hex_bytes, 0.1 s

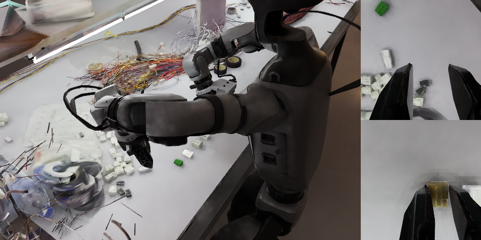R 116 635 803, 43 86 -28, -54 0 -84, 18. L -70 545 540, 34 94 7, 20 0 -98, 33. Camera 656, 0 63 78, 100 0 0

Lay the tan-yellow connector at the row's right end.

7F7806803800800800F1780080080080080080096C
